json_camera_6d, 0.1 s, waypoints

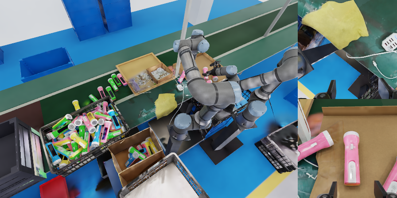R 560 -255 1471, -36 -7 93, 86 -41 30, 55. L 313 -226 1226, -8 75 66, 37 -59 72, 62. Camera 1186, 0 -59 -81
{"right": {"position": [0.560, -0.255, 1.471], "rotation": [-0.357, -0.911, -0.207, 0.864, -0.407, 0.298], "gripper": 0.055}, "left": {"position": [0.313, -0.226, 1.226], "rotation": [-0.928, -0.297, 0.227, 0.365, -0.595, 0.716], "gripper": 0.062}}

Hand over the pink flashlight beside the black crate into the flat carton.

{"right": {"position": [0.561, -0.254, 1.468], "rotation": [-0.363, -0.909, -0.206, 0.860, -0.412, 0.300], "gripper": 0.056}, "left": {"position": [0.313, -0.226, 1.226], "rotation": [-0.928, -0.297, 0.227, 0.365, -0.595, 0.716], "gripper": 0.062}}
